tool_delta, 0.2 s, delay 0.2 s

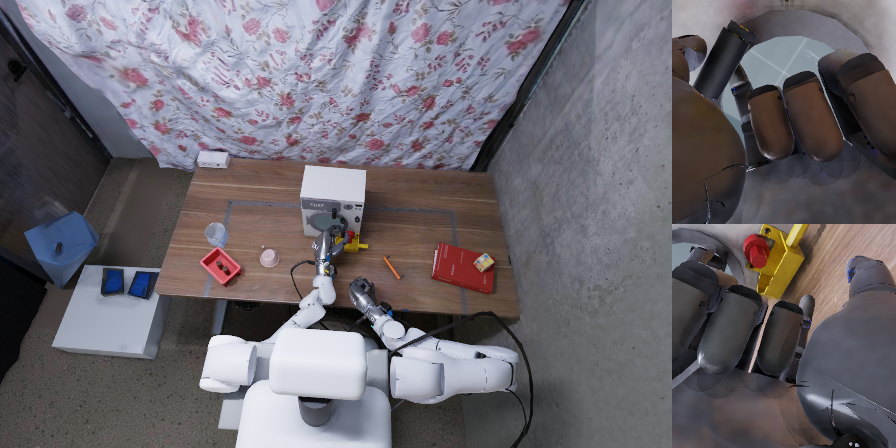R 147 1333 536, 36 23 90, 91 10 -39, 37, tips -65 -138 233, -64 -186 231, -25 -141 141, -5 -144 132, 11 -151 128. L 64 1248 714, 72 34 60, -64 0 77, 13, tips -66 152 213, -68 178 217, -35 149 126, -21 153 116, -2 162 108. Camera 1383, 2 86 52, 100 -2 0

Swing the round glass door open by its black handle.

R500500500500500500503i500500500 L511484474507500502499m500500500
